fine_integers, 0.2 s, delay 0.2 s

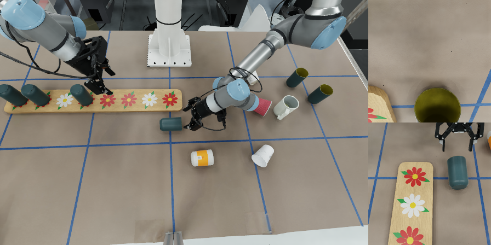R 435 -224 257, 0 38 -92, 100 -1 0, 88. L 508 59 76, 0 -62 -79, 100 -2 1, 88. Camera 856 3 810, -41 7 -91, 6 100 5
43500,-22408,25739,-20158,-19965,-3995,8760,50759,5917,7587,18554,18157,-6341,8760

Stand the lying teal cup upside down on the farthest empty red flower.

43506,-22407,25759,-20156,-19970,-4007,8741,47077,14937,14636,20592,19047,-3794,8760
